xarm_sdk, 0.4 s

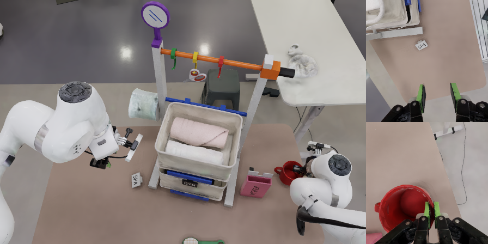R 473 -528 103, 33 -8 -94, -24 -97 0, 10. L 401 222 424, 3 0 -100, -97 25 -3, 45. Camera 3 -10 1233, 55 0 -84, -1 -100 0
right.set_servo_cartesian([473.2, -528.1, 102.6, -179.8, -19.9, -14.1])
right.set_gripper_position(96)
left.set_servo_cartesian([400.6, 221.6, 423.7, -178.5, 0.2, -104.3])
left.set_gripper_position(440)

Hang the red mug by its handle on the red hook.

right.set_servo_cartesian([474.7, -519.2, 139.2, -177.2, -20.4, -16.3])
right.set_gripper_position(0)
left.set_servo_cartesian([385.9, 184.2, 396.5, -178.7, 0.6, -102.9])
left.set_gripper_position(436)
